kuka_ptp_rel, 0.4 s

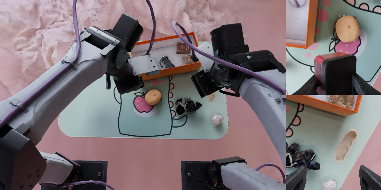R joints 10 78 59 -55 4 -19, 281 -195 139, 29 -3 -96, 45 -88 16, 64. L joints -29 95 75 -61 11 37, 271 37 132, 3 -24 -97, -93 -37 6, 36. Camera 48 4 714, 30 0 -95, 1 -100 0

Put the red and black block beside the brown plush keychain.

R: PTP_REL {A1 3.77, A2 9.58, A3 8.38, A4 1.54, A5 3.25, A6 8.61}
R: GRIP(64.8)
L: PTP_REL {A1 -0.50, A2 0.05, A3 -8.25, A4 6.81, A5 -2.69, A6 2.67}
L: GRIP(31.2)
